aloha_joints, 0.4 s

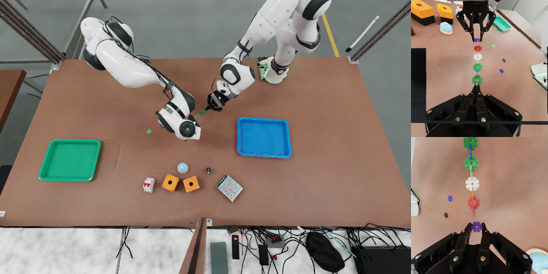R joints 20 45 25 -78 -16 97 -81, 476 -145 103, -30 -24 -92, 71 59 -39, 30. L joints -42 17 -18 -129 -128 170 111, 323 27 110, 16 -66 -73, -70 -60 39, 2. Camera 848 29 1043, -34 -1 -94, 0 100 -1
[-0.724, 0.295, -0.314, -2.256, -2.236, 2.969, 1.936, 0.02, 0.350, 0.793, 0.444, -1.364, -0.287, 1.690, -1.422, 0.34]

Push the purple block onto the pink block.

[-0.724, 0.295, -0.314, -2.256, -2.236, 2.969, 1.936, 0.00, 0.371, 0.790, 0.440, -1.341, -0.300, 1.654, -1.409, 0.00]
